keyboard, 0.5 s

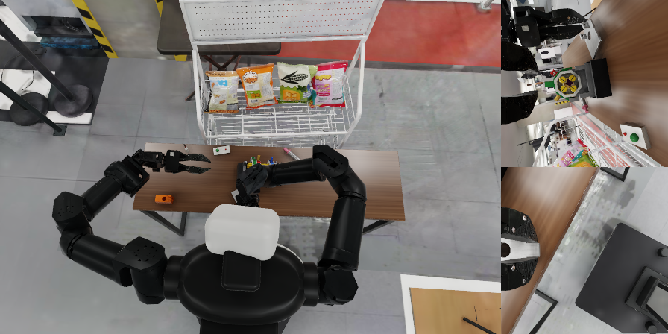R -17 1279 287, 0 100 -2, -90 -1 -45, 20. L -179 1138 431, 93 36 4, 3 -19 98, 23. Camera 1327, -1 94 35, 100 1 0

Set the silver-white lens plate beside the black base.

R> a2 f7 w1 q1 j1 x20
